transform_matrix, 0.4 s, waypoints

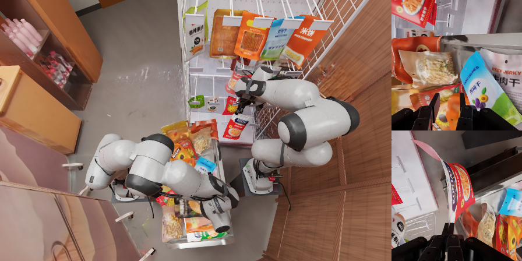R 338 -292 264, -13 24 -96, -92 34 21, 3. L -32 -97 136, 80 5 -60, -59 -11 -80, 32. Camera -244 9 1275, 42 -3 -91, -5 -100 1
right matrix: -0.378 -0.917 -0.129 0.338 -0.909 0.341 0.240 -0.292 -0.176 0.208 -0.962 0.264; gripper: 0.003
left matrix: 0.106 -0.592 0.799 -0.032 -0.993 -0.110 0.051 -0.097 0.058 -0.799 -0.599 0.136; gripper: 0.032

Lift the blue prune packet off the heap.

right matrix: -0.264 -0.963 -0.054 0.369 -0.961 0.258 0.099 -0.312 -0.082 0.078 -0.994 0.185; gripper: 0.000
left matrix: 0.332 -0.676 0.658 -0.037 -0.943 -0.267 0.201 -0.101 0.039 -0.687 -0.726 0.108
